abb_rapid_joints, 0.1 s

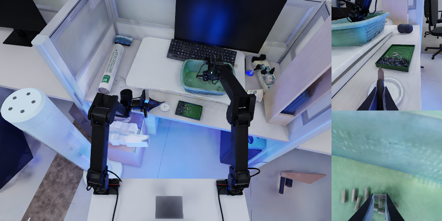R joints 6 136 122 -39 0 0, 605 -237 27, 56 5 -83, 10 -100 0, 16. L joints -9 134 66 52 70 23, 435 56 -8, 14 -98 -10, -99 -14 -7, 11. Camera -134 29 873, 51 -2 -86, 0 -100 2
T_ROB_R: MoveAbsJ [6.0,136.3,122.3,-38.6,0.1,0.3], vmax, fine, tool0;
T_ROB_R: g_MoveTo 16.1;
T_ROB_L: MoveAbsJ [-8.8,133.6,66.1,51.8,70.5,22.6], vmax, fine, tool0;
T_ROB_L: g_MoveTo 10.6;

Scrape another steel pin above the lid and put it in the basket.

T_ROB_R: MoveAbsJ [5.8,136.2,122.0,-38.3,0.2,0.4], vmax, fine, tool0;
T_ROB_R: g_MoveTo 0.0;
T_ROB_L: g_MoveTo 0.0;
